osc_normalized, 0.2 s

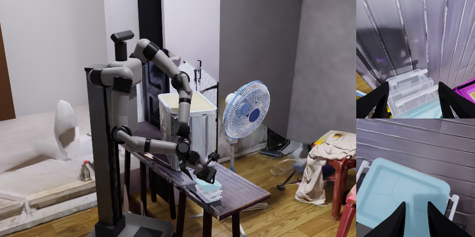R 492 -85 106, 21 54 -81, 93 -37 -1, 26. L 393 0 76, 46 11 -88, 62 68 41, 60. Camera 890 -1583 993, -33 88 -34, 94 35 0

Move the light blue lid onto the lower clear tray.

[0.000, 0.000, 0.000, 0.000, 0.000, 0.000, 0.43, 0.018, 0.008, 0.027, -0.172, 0.147, 0.002, -0.23]
